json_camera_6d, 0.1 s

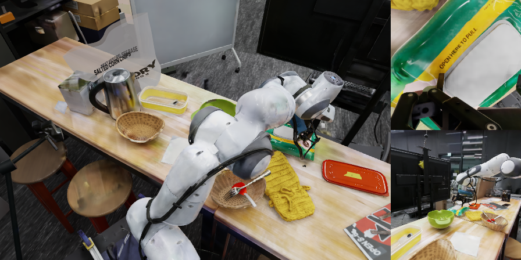R 424 9 1105, -8 52 85, -36 -81 47, 89. Camera 860, 0 -69 -73
{"arm": {"position": [0.424, 0.009, 1.105], "rotation": [-0.929, 0.271, -0.253, -0.363, -0.807, 0.465], "gripper": 0.089}}

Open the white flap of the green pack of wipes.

{"arm": {"position": [0.420, -0.009, 1.097], "rotation": [-0.927, 0.272, -0.260, -0.367, -0.805, 0.465], "gripper": 0.089}}
